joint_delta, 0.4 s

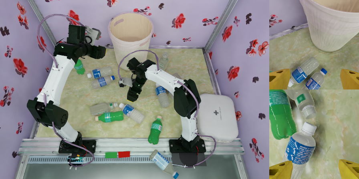R joints 40 115 98 -67 -26 -37, 265 10 116, -21 39 -90, 95 -15 -28, 58. L joints -13 95 105 -52 8 8, 435 184 319, 69 -30 -66, -41 -91 0, 63. Camera -165 0 946, 49 -1 -87, -1 -100 1

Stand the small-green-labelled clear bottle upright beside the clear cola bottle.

R582611621565446367500 L673382359354547591499
